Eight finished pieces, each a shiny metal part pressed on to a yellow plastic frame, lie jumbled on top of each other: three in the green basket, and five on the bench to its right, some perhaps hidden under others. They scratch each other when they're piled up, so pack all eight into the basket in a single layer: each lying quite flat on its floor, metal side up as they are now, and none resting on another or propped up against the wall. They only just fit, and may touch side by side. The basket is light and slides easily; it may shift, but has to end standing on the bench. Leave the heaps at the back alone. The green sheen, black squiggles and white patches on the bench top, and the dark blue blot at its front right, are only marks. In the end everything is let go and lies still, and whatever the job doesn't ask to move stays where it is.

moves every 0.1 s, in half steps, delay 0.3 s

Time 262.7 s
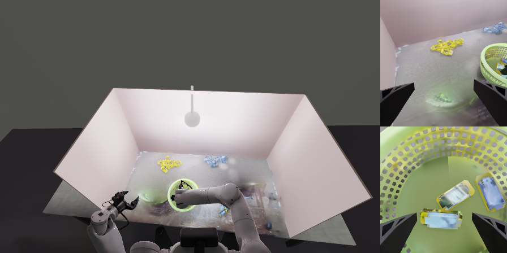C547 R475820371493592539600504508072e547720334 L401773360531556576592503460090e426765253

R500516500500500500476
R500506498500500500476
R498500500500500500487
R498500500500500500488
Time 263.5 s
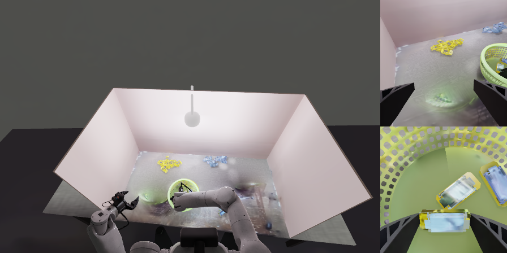C547 R474826371495591540600505501061e543724332 L401773360531556576592503460090e426765253

R498460494480510500490
R499468490470514498490
R497476484466516501490
R497480482468518503490
R496490478470516502490
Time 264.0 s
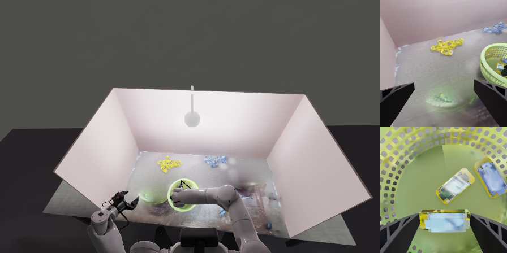C547 R475821369497595532600504497061e544722333 L401773360531556576592503460090e426765253

R496496480474514502490e495532488
R497498484480512502490e497536486
R495500488488508503490
R497500492490506503490
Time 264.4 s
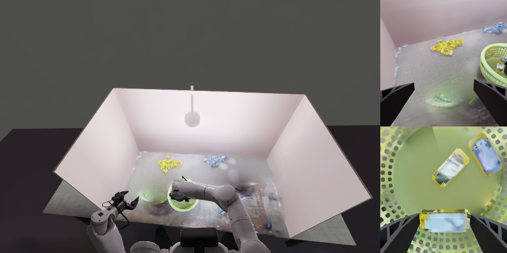C547 R475817364500600506599501484061e542722332 L401773360531556576592503460090e426765253

R497500488488506503490
R499500490486506503490
R499500490486506501490e495524488
R499500490488506501490e495526486
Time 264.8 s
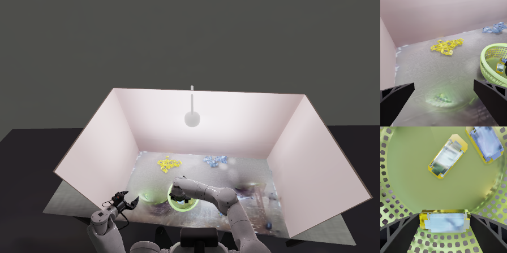C547 R474817361498600496598501479061e542727331 L401773360531556576592503460090e426765253

R493500487490506505490
R498500496496504502490
hold
hold
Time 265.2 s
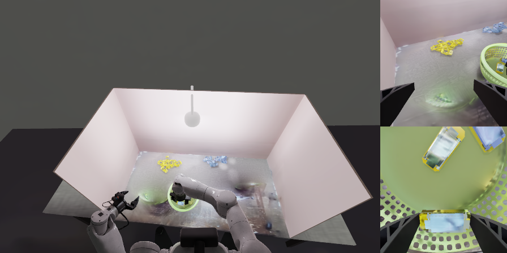C547 R474817359497599488597500475061e541730329 L401773360531556576592503460090e426765253

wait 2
R500514502
R502528504
R502536502
R500536502
R500528500
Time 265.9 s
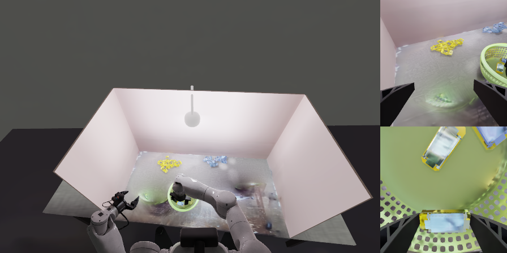C547 R474818359496599487596501473061e541731329 L401773360531556576592503460090e426765253

R500520498
R500510500500498500514e489512491
R500504498498498500508e493510493
R496500496
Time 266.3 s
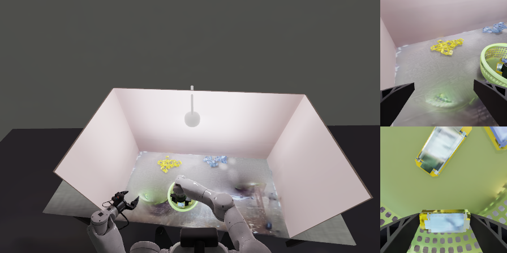C547 R474825359496599486596500473061e537733326 L401773360531556576592503460090e426765253

hold
hold
hold
hold
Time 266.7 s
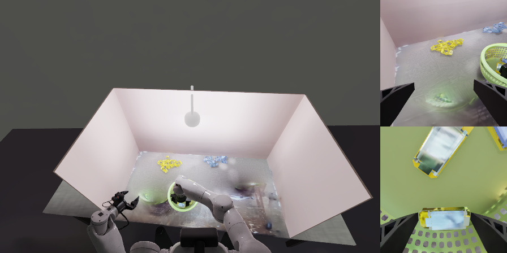C547 R474826359496599486596500474068e537734326 L401773360531556576592503460090e426765253

R500474500
R500448500
R506416506504510500500
R516398505506520500500
R539418505506520500473
R556448502504516500473
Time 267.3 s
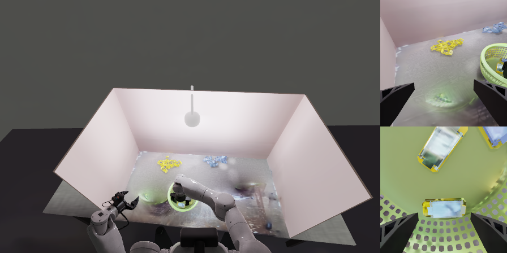C547 R474819358496599485596499472068e540733327 L401773360531556576592503460090e426765253

R566464501504516500486
R540476503504510500500
R544490500502510500500
R560498497502514498500
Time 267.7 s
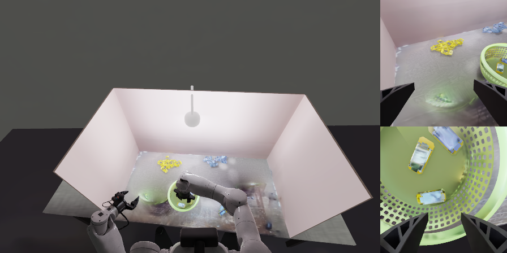C547 R481806359496599489592499461043e553729331 L401773360531556576592503460090e426765253

R576500502504516498500
R550500500502510500500e550486496
R550500500502510500500e550482494
R566500501504514496500
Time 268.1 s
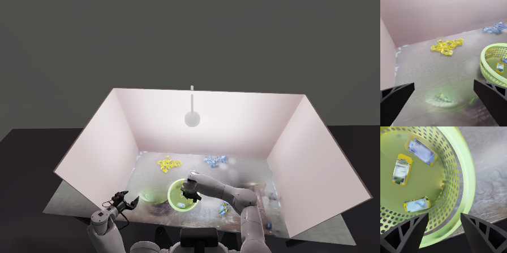C547 R494803359495600491587500451042e567728330 L401773360531556576592503460090e426765253

R578500500504516496500
R552500498502510498500
R552500498502510500500
R562500499502514500500
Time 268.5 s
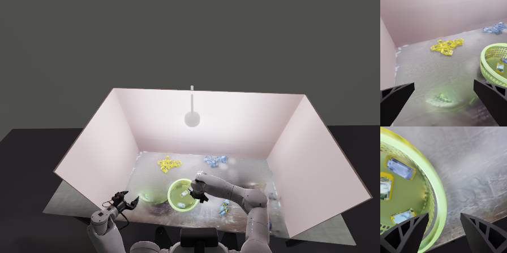C547 R505803359496600493582500443042e578726328 L401773360531556576592503460090e426765253

R576500500502518498500
R550500500502512498500
R550502500502510498500
R562504499504514498500
